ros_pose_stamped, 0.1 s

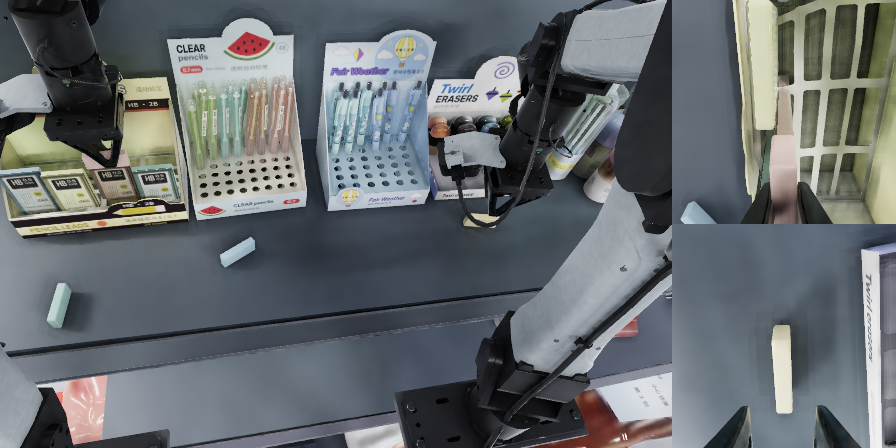R 265 -321 48, -2 2 -100, 98 -21 -2, 30. L 339 180 115, -1 2 -100, 100 4 0, 12. Camera -91 15 554, 55 -17 -82, -18 -98 9
right_pose: {position: {x: 0.2651, y: -0.3213, z: 0.0479}, orientation: {x: -0.777, y: -0.630, z: 0.001, w: 0.014}}
right_gripper: {position: 0.0297}
left_pose: {position: {x: 0.3391, y: 0.1796, z: 0.1151}, orientation: {x: -0.694, y: -0.720, z: -0.006, w: 0.009}}
left_gripper: {position: 0.0118}

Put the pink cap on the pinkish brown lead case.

right_pose: {position: {x: 0.2665, y: -0.3211, z: 0.0200}, orientation: {x: -0.769, y: -0.640, z: -0.002, w: 0.006}}
right_gripper: {position: 0.0304}
left_pose: {position: {x: 0.3400, y: 0.1804, z: 0.1185}, orientation: {x: -0.694, y: -0.719, z: -0.008, w: 0.006}}
left_gripper: {position: 0.0297}
